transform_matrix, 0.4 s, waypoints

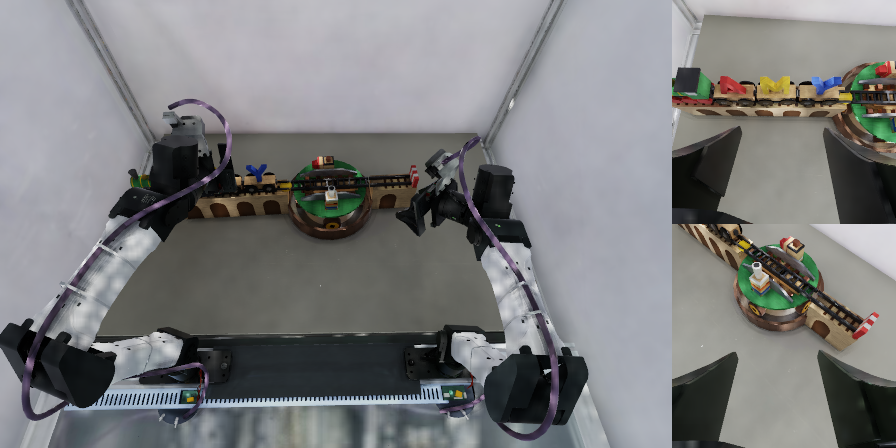R 295 -216 249, 66 67 -35, 72 -70 1, 84. L 350 234 287, 89 2 -46, 4 -100 3, 84. Camera -184 -23 902, 54 -2 -84, -2 -100 2
right matrix: 0.232 0.717 0.657 0.295 0.258 -0.697 0.670 -0.216 0.938 0.014 -0.346 0.249; gripper: 0.084
left matrix: 0.454 0.041 0.890 0.350 0.049 -0.999 0.022 0.234 0.890 0.034 -0.455 0.287; gripper: 0.084

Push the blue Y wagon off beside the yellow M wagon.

right matrix: 0.232 0.717 0.657 0.295 0.258 -0.697 0.670 -0.216 0.938 0.014 -0.347 0.249
left matrix: 0.481 0.051 0.875 0.349 0.036 -0.999 0.039 0.236 0.876 0.013 -0.482 0.277
